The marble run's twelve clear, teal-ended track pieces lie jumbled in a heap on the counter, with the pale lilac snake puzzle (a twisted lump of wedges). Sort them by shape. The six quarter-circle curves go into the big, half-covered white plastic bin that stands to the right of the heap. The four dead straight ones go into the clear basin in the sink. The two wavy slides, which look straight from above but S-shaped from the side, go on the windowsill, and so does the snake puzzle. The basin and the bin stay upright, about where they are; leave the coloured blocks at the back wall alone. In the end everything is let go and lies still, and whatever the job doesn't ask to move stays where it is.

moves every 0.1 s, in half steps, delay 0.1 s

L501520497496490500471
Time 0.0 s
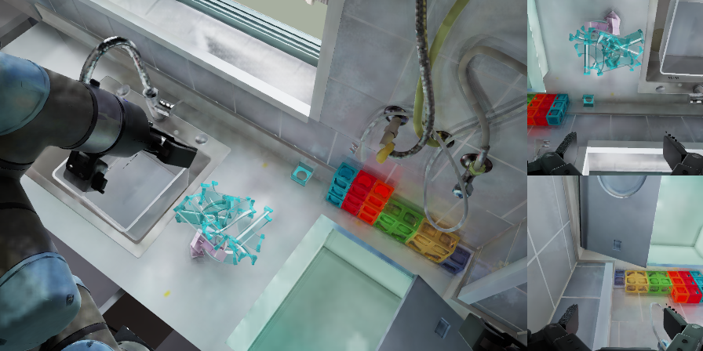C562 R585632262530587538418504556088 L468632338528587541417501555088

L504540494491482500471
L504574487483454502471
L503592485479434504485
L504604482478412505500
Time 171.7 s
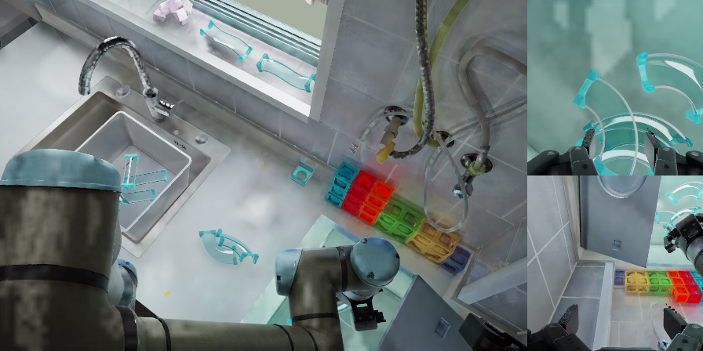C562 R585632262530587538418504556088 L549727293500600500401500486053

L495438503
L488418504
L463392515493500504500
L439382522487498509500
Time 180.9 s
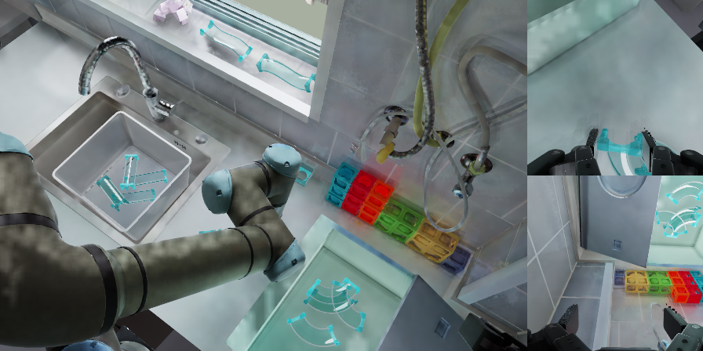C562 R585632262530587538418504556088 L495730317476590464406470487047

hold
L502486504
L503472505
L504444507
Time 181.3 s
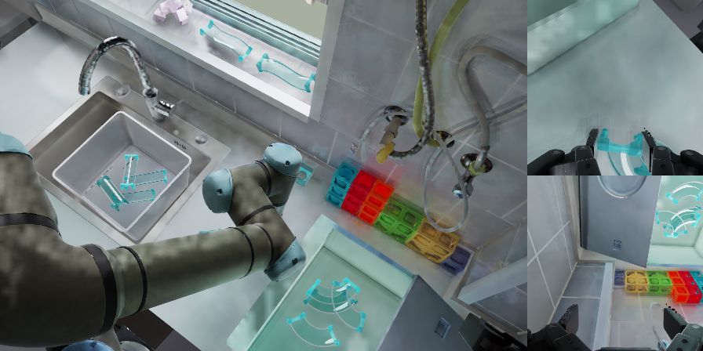C562 R585632262530587538418504556088 L495728317476590463406470487047

L505428506
L503424505
L502434504
L499462503
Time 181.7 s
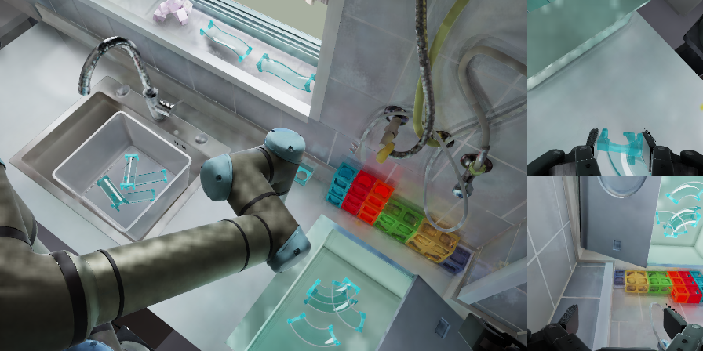C562 R585632262530587538418504556088 L496716318476590463406470487047

L501484502
hold
hold
L504476498
L509454495
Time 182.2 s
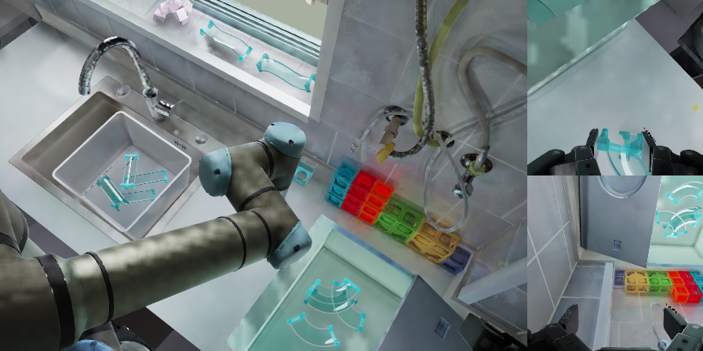C562 R585632262530587538418504556088 L496713318476590463406470487047

L525420483502494499490
L538406474503488496490
L558406459504484495490
L569420451504484494490
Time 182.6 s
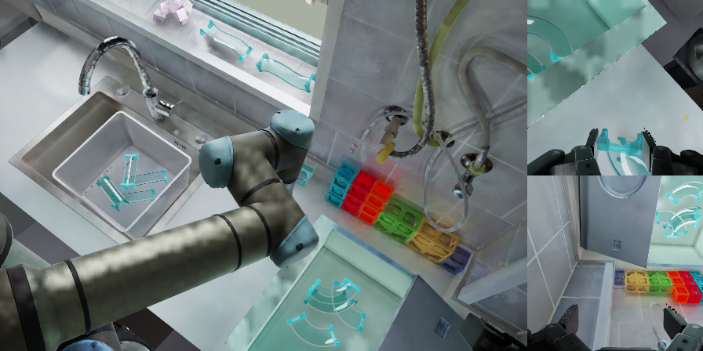C562 R585632262530587538418504556088 L502698314480591463406471481047

L586440436504482494490
L598450428504478494490
L615468417503474492490
L624476412503472492490
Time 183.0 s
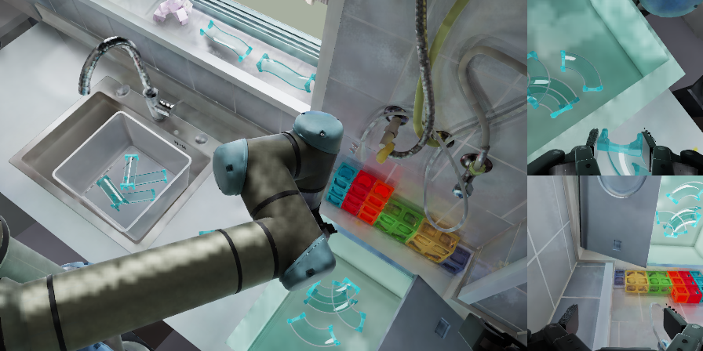C562 R585632262530587538418504556088 L519689301488592463408475468047

L621494411503474492490
L616506414501474493490
L597530426501478493490
L583544433500480496490
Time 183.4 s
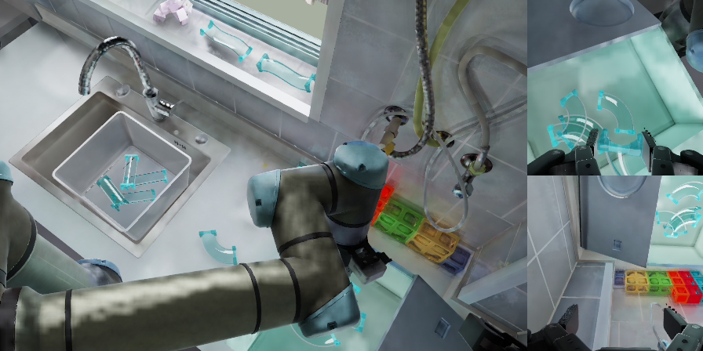C562 R585632262530587538418504556088 L541689286499593463414481453047

L558568450500484496490
L544582458498484496490
L528606468498486496490
L527616468499488498490
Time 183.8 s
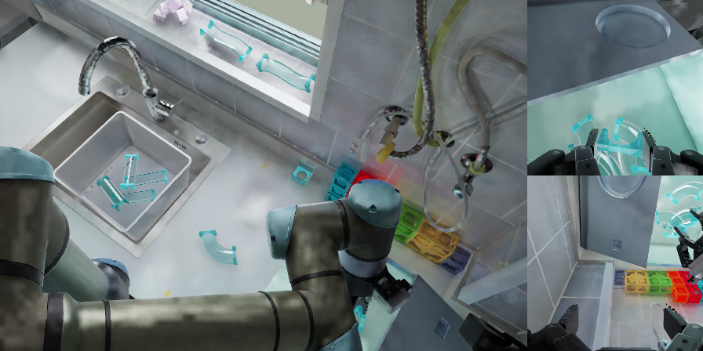C562 R585632262530587538418504556088 L550703278506593463419483444047

L515600481499492498490
L506572490
L501534497
L499516498
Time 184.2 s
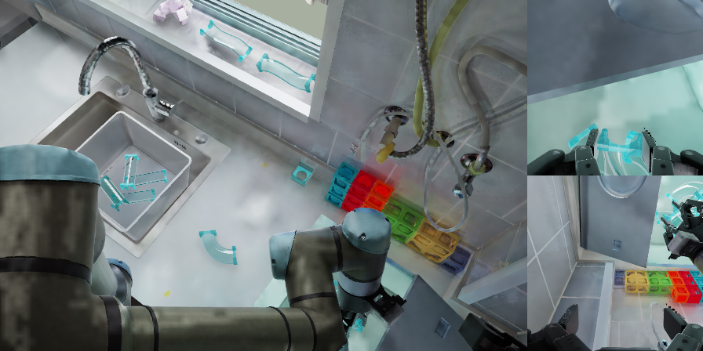C562 R585632262530587538418504556088 L552718276508593463420483442047

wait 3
L499504498
L501506497
L500506500
L500506500
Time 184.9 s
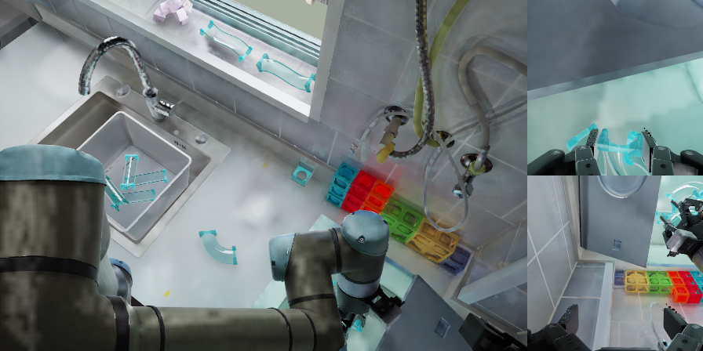C562 R585632262530587538418504556088 L552719275508593463421483442047

L500506500
L500506500
L500504500
L500504500
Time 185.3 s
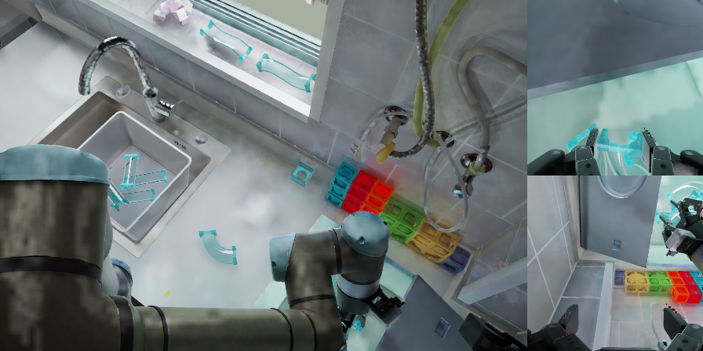C562 R585632262530587538418504556088 L552720275508593463421483442047

L500506500
L500506500
L500506500
L500506500
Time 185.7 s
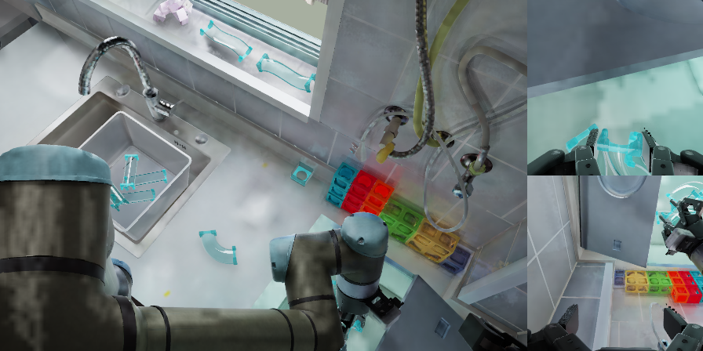C562 R585632262530587538418504556088 L552721275508593463421483442047

L498506501
L498506501
L500504500
L500506500
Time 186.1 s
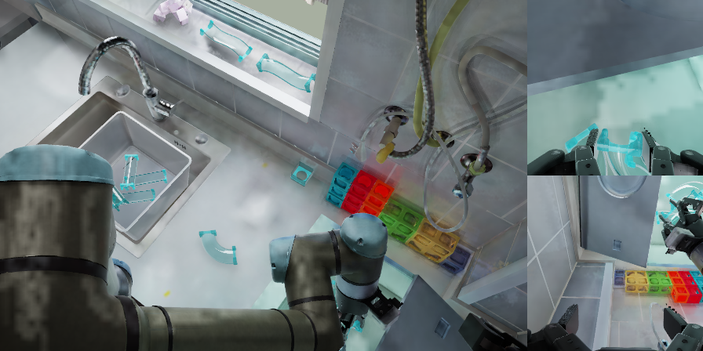C562 R585632262530587538418504556088 L552722275508593463421483442047

L500506500
L500506500
L500506500
L500506500
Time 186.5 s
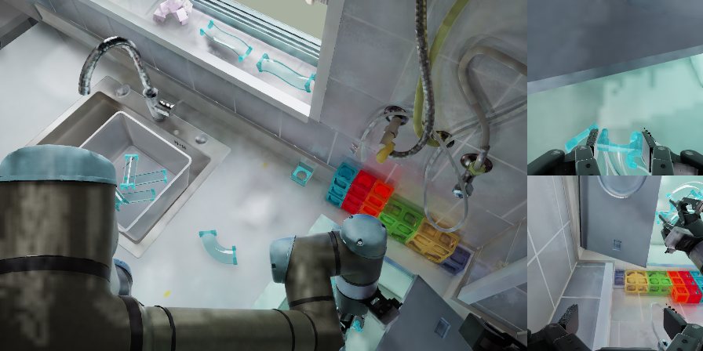C562 R585632262530587538418504556088 L552723275508593463421483442047

L500506500
L500506500
L498504501
L498504501
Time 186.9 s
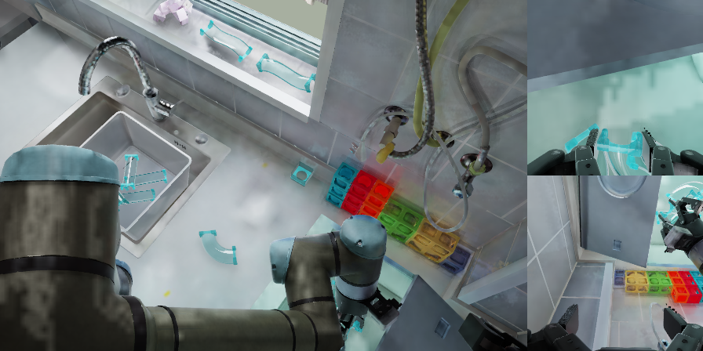C562 R585632262530587538418504556088 L552724275508593463421483442046

L500504500
L500506500
L500506500
L500506500
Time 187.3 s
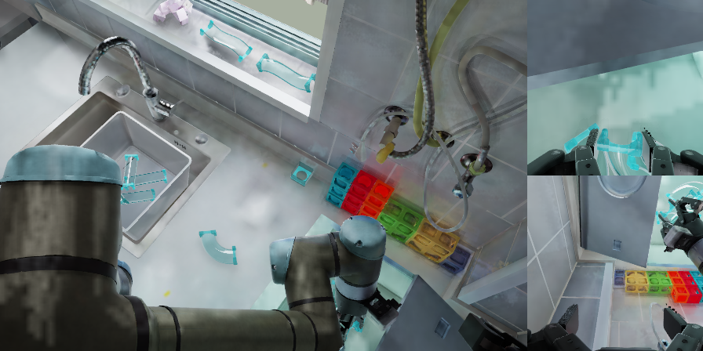C562 R585632262530587538418504556088 L552725275508593463421483442046

L500506500
L500506500
L498506501
L498506501
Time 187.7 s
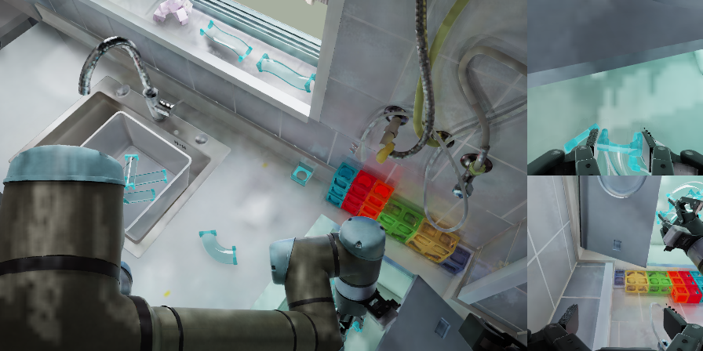C562 R585632262530587538418504556088 L552725275508593463421483442046

L498506501
L500506500
L500506500
L500500500
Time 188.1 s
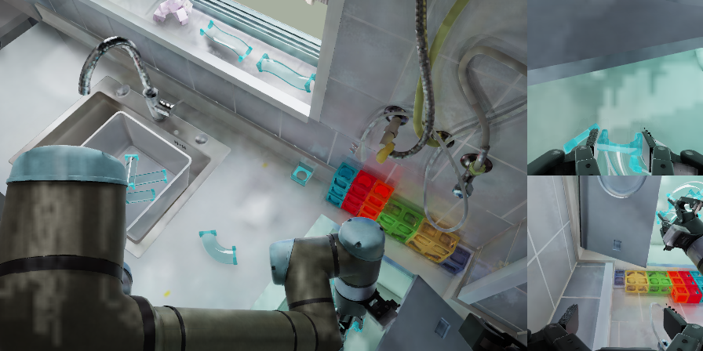C562 R585632262530587538418504556088 L552726275508593463420483442047

L500500500
hold
hold
L502498499500500500515
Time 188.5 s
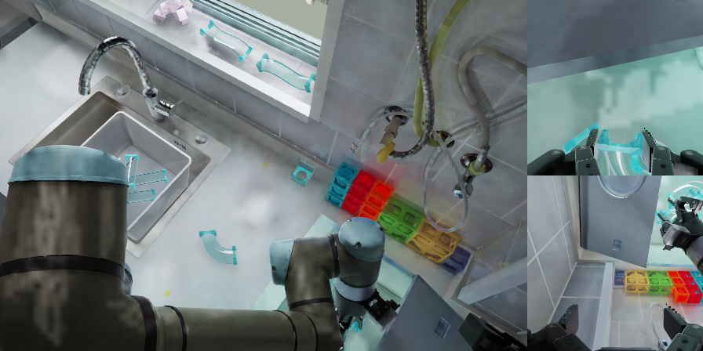C562 R585632262530587538418504556088 L552726275507593463421483442047

L502496499500500500515
L500498500500500500515
L500498500500500500513
hold
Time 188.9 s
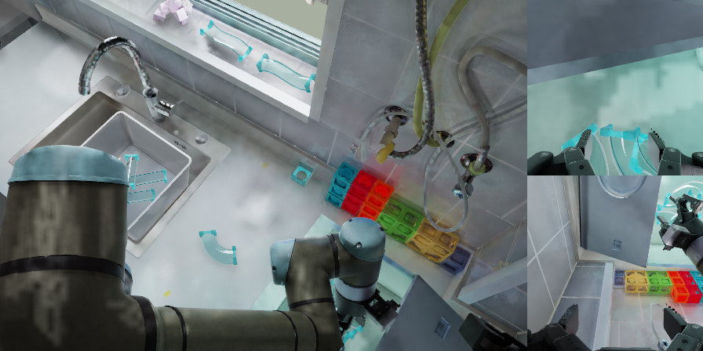C562 R585632262530587538418504556088 L552726275507593463421483442061

hold
hold
hold
L500484504
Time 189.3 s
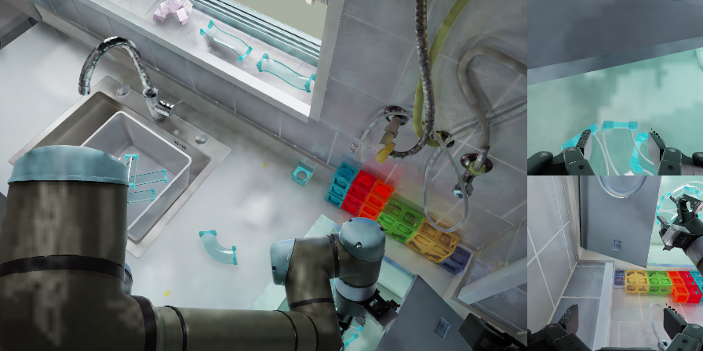C562 R585632262530587538418504556088 L552726275507593463421483442061

L499470507
L494440514
L486422521503500501500
L457404540505496502500
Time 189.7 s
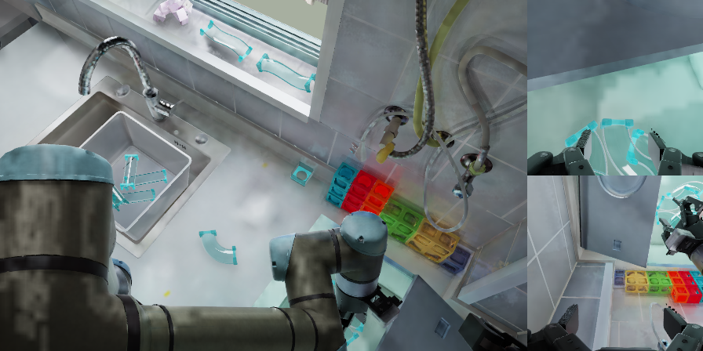C562 R585632262530587538418504556088 L551717277507593463421483442061

L432404555511494503500
L408408567513492504500
L400418569514492506500
L390436574514490506500
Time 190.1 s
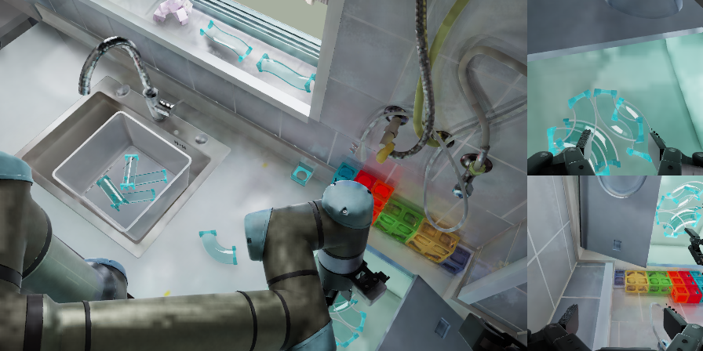C562 R585632262530587538418504556088 L537700288506595470424485437061

L383452580516490505500
L383476578516490505500
L387492573516490505500
L389520568516490505500
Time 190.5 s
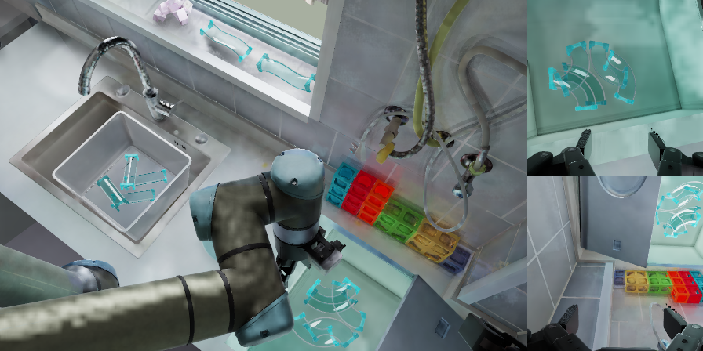C562 R585632262530587538418504556088 L516694302504598480428489431061

L387536569516490505500
L390562565516490505500
L392574562516490505500
L398590554515490503500
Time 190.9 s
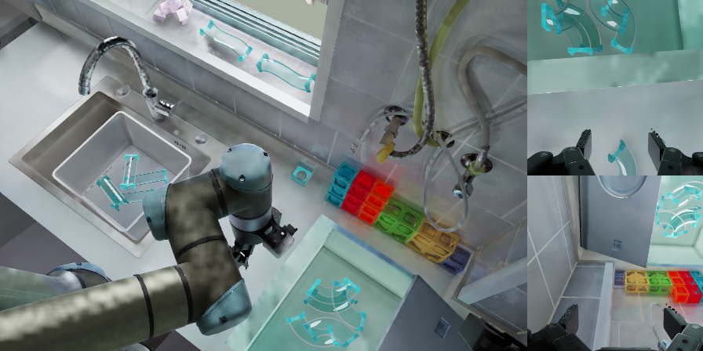C562 R585632262530587538418504556088 L496704314502600491433494426061

L398594552515490503500
L409592546513492503500
L419586539510494502500
L450568525
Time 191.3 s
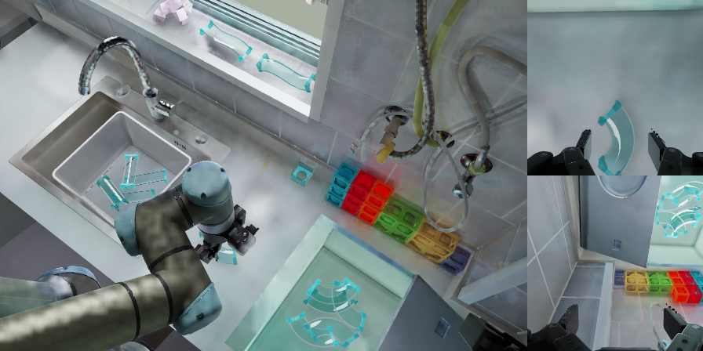C562 R585632262530587538418504556088 L479720322501600499437500422061

L471554513
L491528505
L494514501
hold
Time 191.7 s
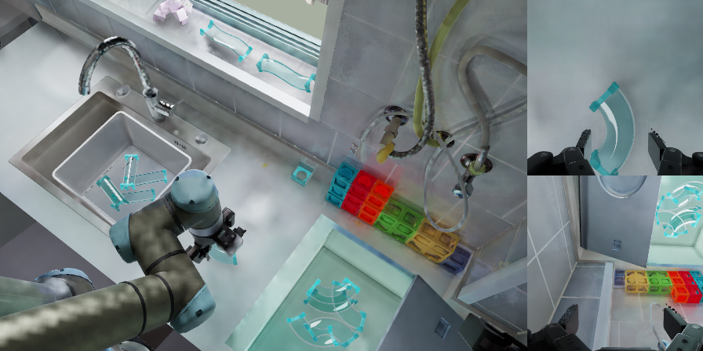C562 R585632262530587538418504556088 L476726324501600500438501422061

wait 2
L498506501
L498506501
L498508501
L500506500
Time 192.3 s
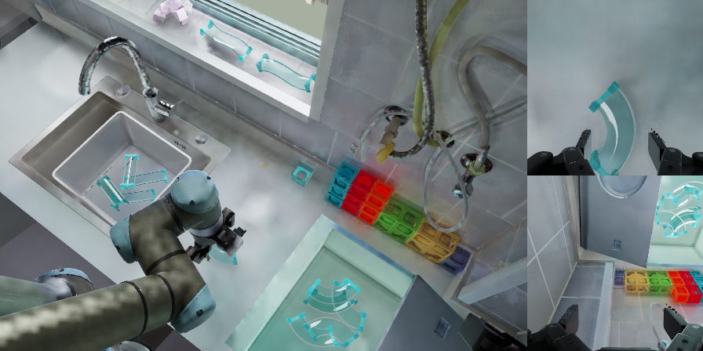C562 R585632262530587538418504556088 L475727324501600500438500422061

L500506500
L499506498
L499504498
L500504500
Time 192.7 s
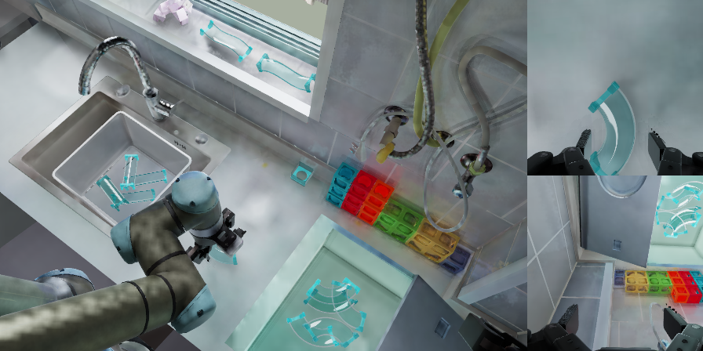C562 R585632262530587538418504556088 L475728324501600500438500422061

L500504500
L500506500
L500506500
L500506500
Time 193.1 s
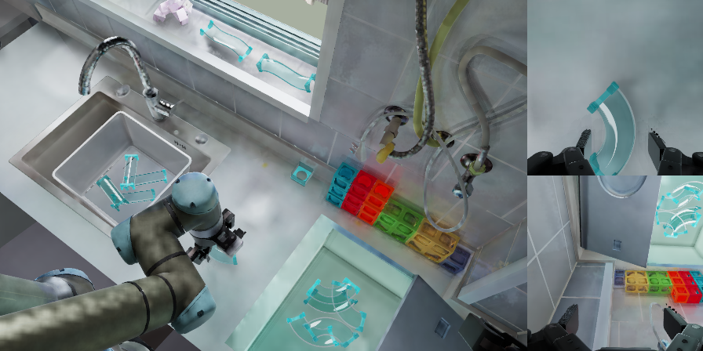C562 R585632262530587538418504556088 L475729324501600500438500422061

L500506500
L500506500
L500506500
L500504500
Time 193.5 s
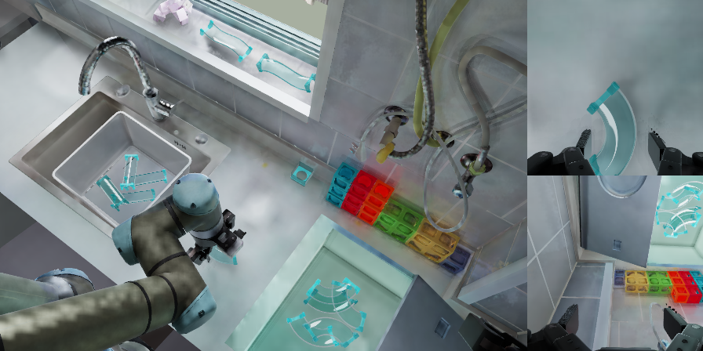C562 R585632262530587538418504556088 L475730324501600500438500422061

L498506501
L500506500
L499506498
L499506498
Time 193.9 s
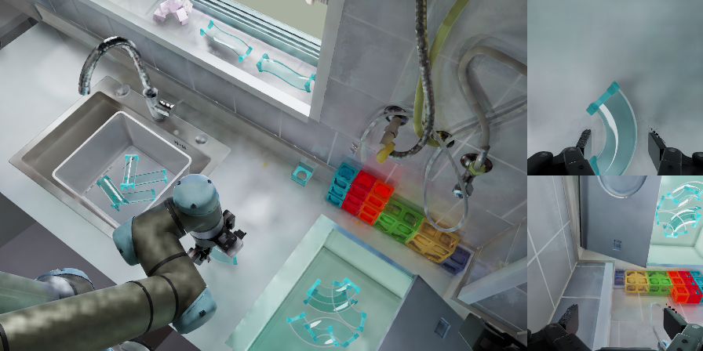C562 R585632262530587538418504556088 L475731324501600500438500422061

L500506500
L500506500
L500504500
L500504500
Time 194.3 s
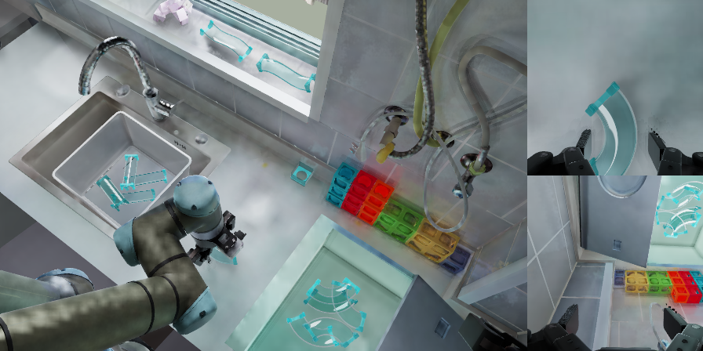C562 R585632262530587538418504556088 L475732324501600500438500422061

L500506500
L500506500
L500506500
L500506500
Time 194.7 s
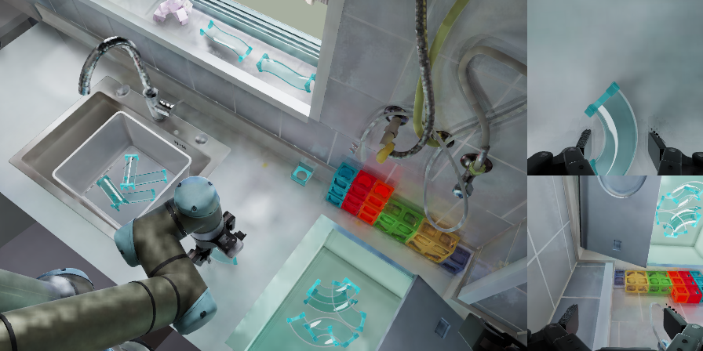C562 R585632262530587538418504556088 L475733324501600500438500422061

L498506501
L498506501
L500504500
L499506498
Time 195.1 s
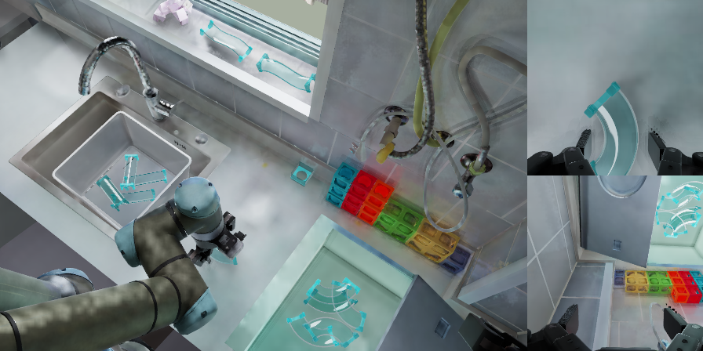C562 R585632262530587538418504556088 L475734324501600500438500422061

L499506498
L500506500
L500506500
L500506500
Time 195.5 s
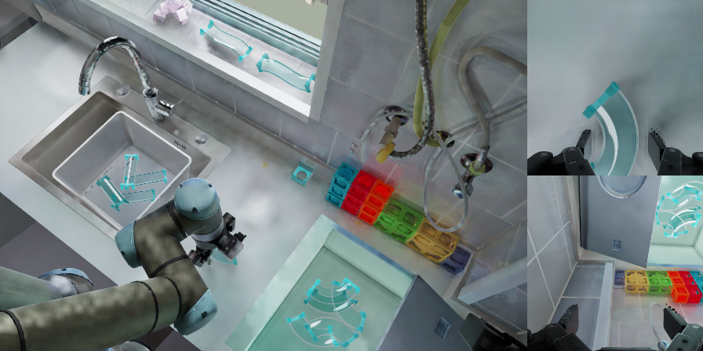C562 R585632262530587538418504556088 L475734324501600500438500422061

L500506500
L500506500
L500504500
hold
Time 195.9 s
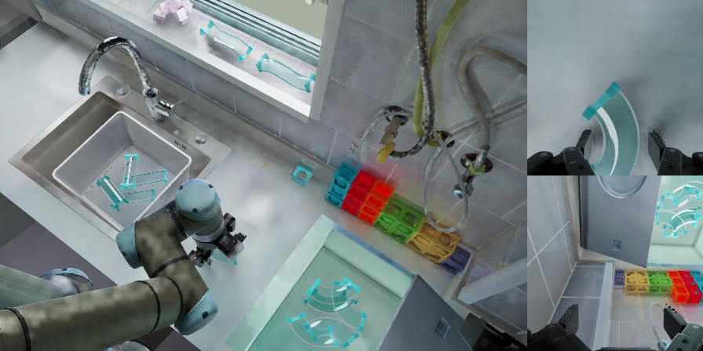C562 R585632262530587538418504556088 L475735324501600500438500422061

hold
hold
hold
L500500500500500500460
L500500500500500500460
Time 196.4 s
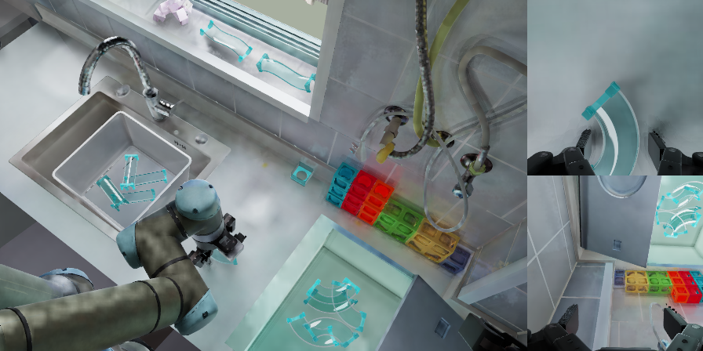C562 R585632262530587538418504556088 L475735324501600500438500422061

L500500500500500500460
L500500500500500500460
L500498500500500500461
L500498500500500500461
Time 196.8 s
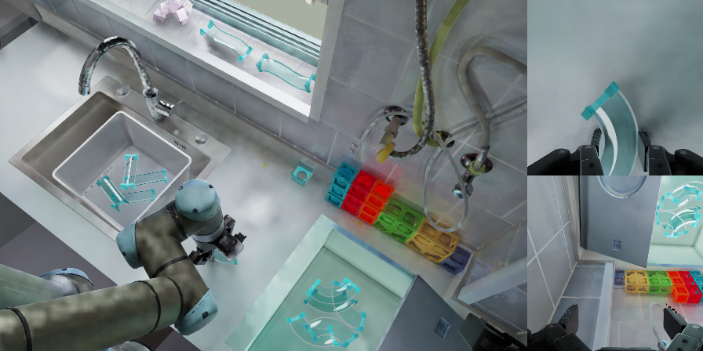C562 R585632262530587538418504556088 L475735324501600500438500422039

L500498500500500500461
hold
L500484500
L500470500
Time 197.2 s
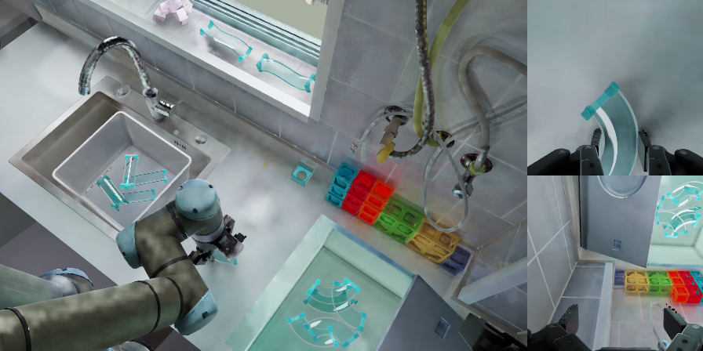C562 R585632262530587538418504556088 L475735324500600500438500422039

L500444500
L501430502
L503426501
L501436502
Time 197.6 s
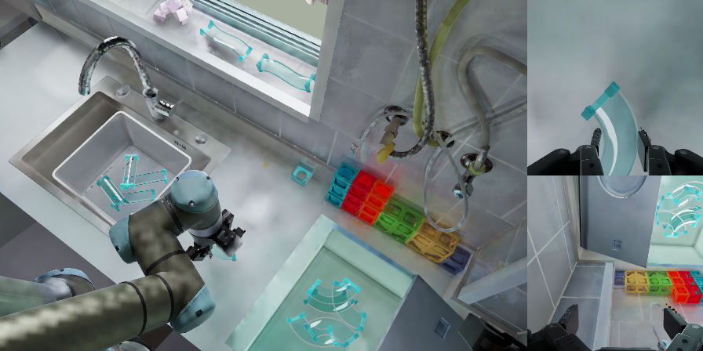C562 R585632262530587538418504556088 L475724324501600500438500422039

L500464500
L500486500
hold
hold
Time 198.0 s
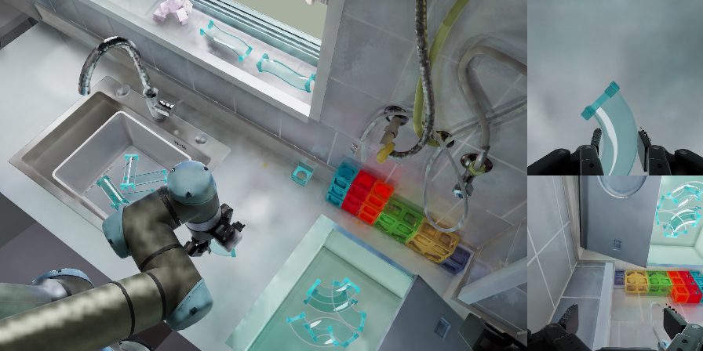C562 R585632262530587538418504556088 L475719324501600500438500422039

L512486492498502501490
L522470486
L549436473496508502490
L565418465496512502490
L587408451495520503490
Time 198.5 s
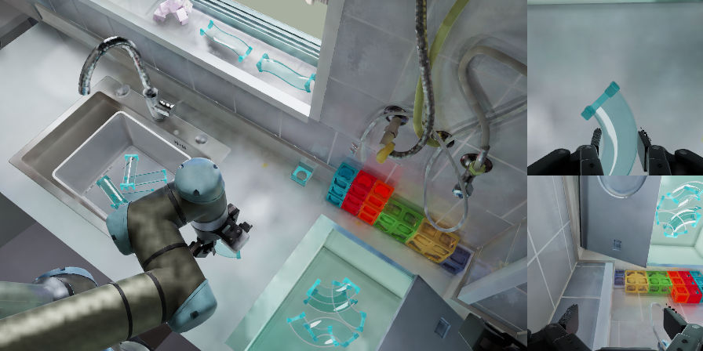C562 R585632262530587538418504556088 L482710320499600498434498425039

L594414446493522504490
L601428438493524504490
L601440435491522505490
L603460429491524505490
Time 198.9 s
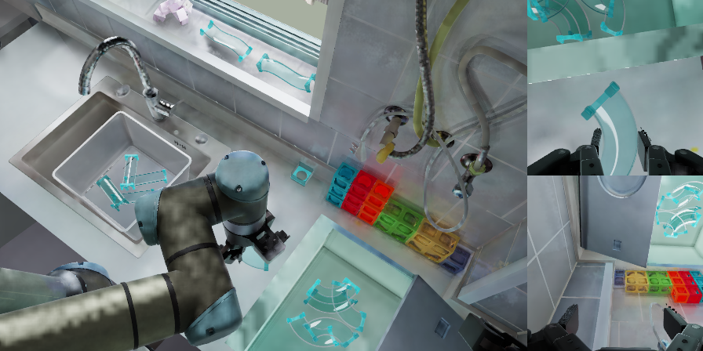C562 R585632262530587538418504556088 L500696309496600494424494435039

L603470429491524505490
L611490423490526503490
L618498420490526503490
L612518425490522503490
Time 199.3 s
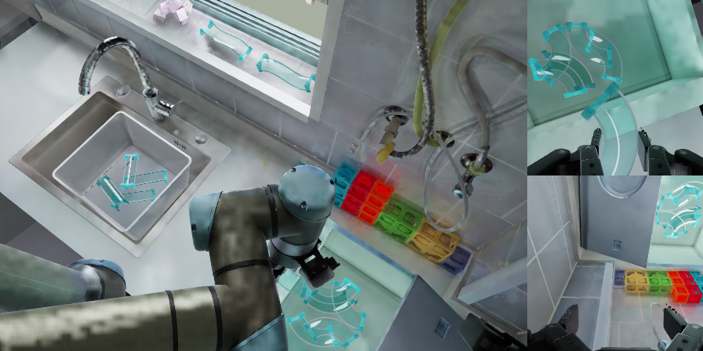C562 R585632262530587538418504556088 L520692295493599489415488448039

L599528434492520502490
L569548458494514501490
L548558475496512500490
L521582498496510500490
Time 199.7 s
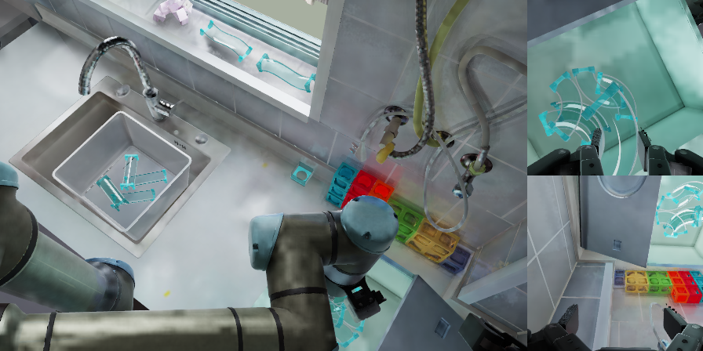C562 R585632262530587538418504556088 L535700287491599486411486458039

L509598504496510502490
L500586509496506502490
L500564504
L501532502
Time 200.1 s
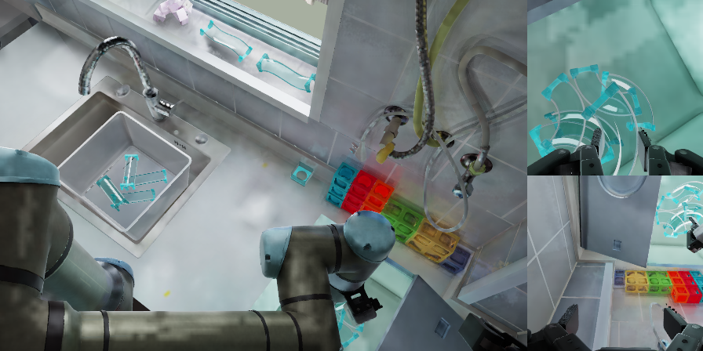C562 R585632262530587538418504556088 L536714287490598484409484462039

L500516500
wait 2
L500502500
L498504501
L498506501
L498506501
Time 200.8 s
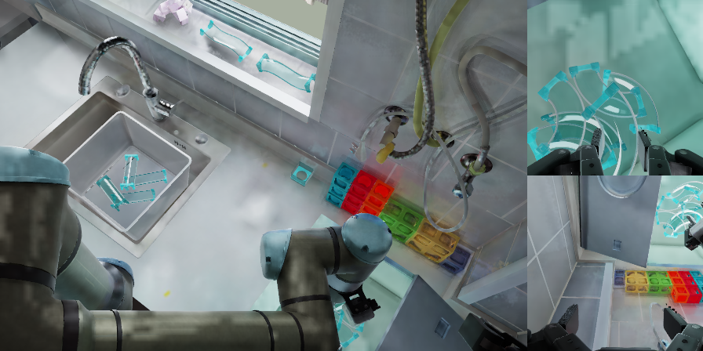C562 R585632262530587538418504556088 L536717287489598484409484462039

L500506500
L500506500
L500506500
L499506498
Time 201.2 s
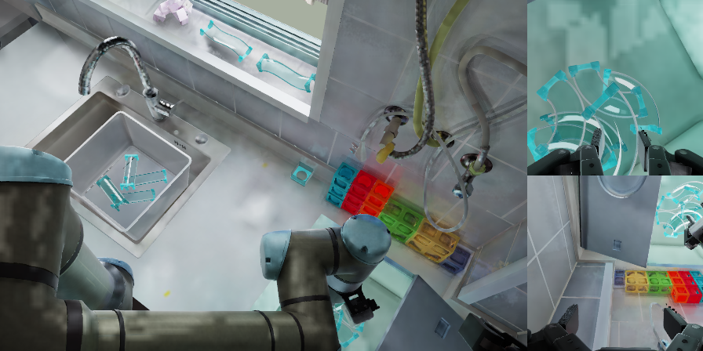C562 R585632262530587538418504556088 L536718287489598484409484462039

L499506498
L499506498
L500506500
L500506500
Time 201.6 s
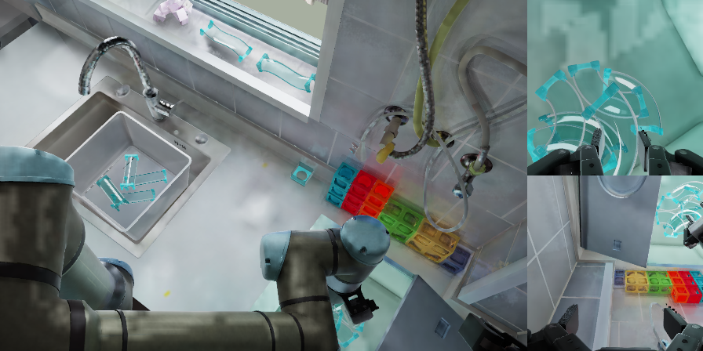C562 R585632262530587538418504556088 L536719287490598484409484462039

L500506500
L499506498
L499506498
L500506500
